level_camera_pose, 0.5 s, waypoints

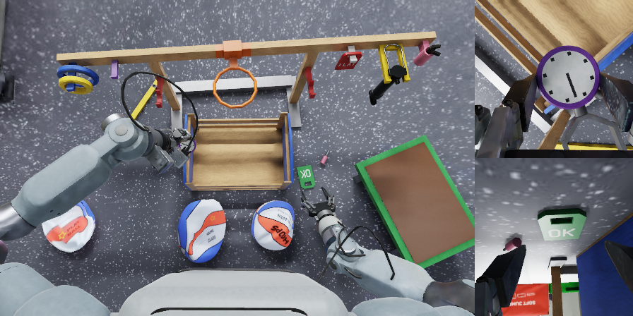R 266 1164 161, -14 64 75, -98 0 -18, 74. L -164 960 276, 31 92 23, -69 39 -61, 54. Camera 1213, -1 97 24, 100 1 0
R566791290486564575402500482074 L459740319531592523431539439054

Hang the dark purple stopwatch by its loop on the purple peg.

L423724324513586549407528476040
